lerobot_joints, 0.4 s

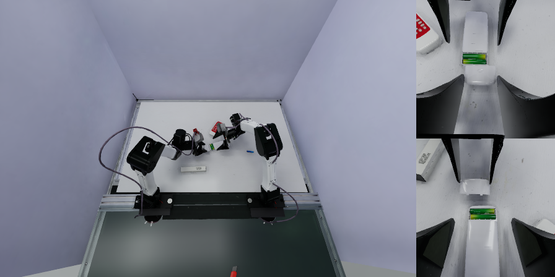R joints 18 126 84 -42 -70 -84, 345 -43 49, -25 91 -34, 96 27 1, 84. L joints -26 105 38 41 47 18, 313 29 54, 24 -92 -31, -96 -27 3, 48. Camera -171 21 957, 52 -1 -85, -1 -100 1
{"right_j1.pos": 17.7, "right_j2.pos": 125.6, "right_j3.pos": 83.6, "right_j4.pos": -42.3, "right_j5.pos": -69.8, "right_j6.pos": -84.5, "right_grip.pos": 88, "left_j1.pos": -26.3, "left_j2.pos": 104.8, "left_j3.pos": 37.7, "left_j4.pos": 41.5, "left_j5.pos": 46.6, "left_j6.pos": 17.8, "left_grip.pos": 51}

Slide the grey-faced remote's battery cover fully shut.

{"right_j1.pos": 20.2, "right_j2.pos": 127.5, "right_j3.pos": 81.5, "right_j4.pos": -34.3, "right_j5.pos": -69.2, "right_j6.pos": -79.7, "right_grip.pos": 88, "left_j1.pos": -28.6, "left_j2.pos": 108.8, "left_j3.pos": 42.7, "left_j4.pos": 43.7, "left_j5.pos": 44.4, "left_j6.pos": 16.3, "left_grip.pos": 45}
